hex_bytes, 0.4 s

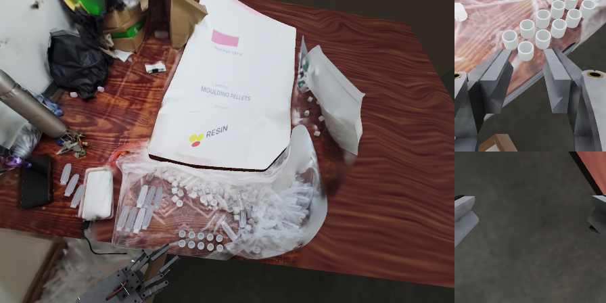R 365 503 -187, 1 96 29, 72 -21 66, 83. L -98 597 1, 52 68 52, 70 0 -71, 27. Camera 651, 8 88 47, 100 -9 0

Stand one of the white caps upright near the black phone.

8008008008008008000007F27DC8E0800800800AA8
